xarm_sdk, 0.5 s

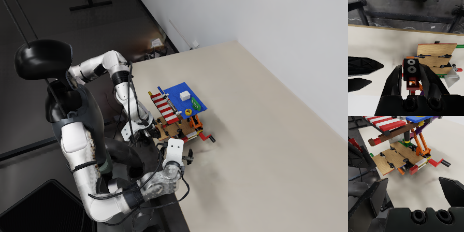R 289 -188 130, 50 76 -42, 83 -55 0, 81. L 236 -102 147, 35 -1 -94, -5 100 -3, 25. Camera 117 -545 792, 26 58 -77, 92 -40 0
right.set_servo_cartesian([289.5, -187.6, 130.2, -179.4, -64.9, 55.8])
right.set_gripper_position(838)
left.set_servo_cartesian([235.5, -102.3, 147.1, -178.1, 20.5, -176.4])
left.set_gripper_position(263)

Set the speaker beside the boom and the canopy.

right.set_servo_cartesian([289.4, -187.5, 130.3, -179.3, -64.9, 55.9])
right.set_gripper_position(850)
left.set_servo_cartesian([242.0, -99.4, 143.0, -178.7, 20.4, -175.6])
left.set_gripper_position(0)
